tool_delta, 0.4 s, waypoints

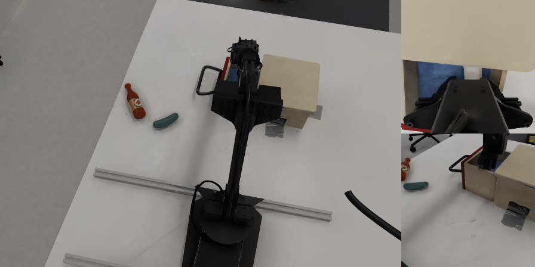R 106 794 539, 2 100 2, -13 2 -99, 32. Camera 867, 0 89 45, 100 0 0

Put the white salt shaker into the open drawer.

R487510459498500492499
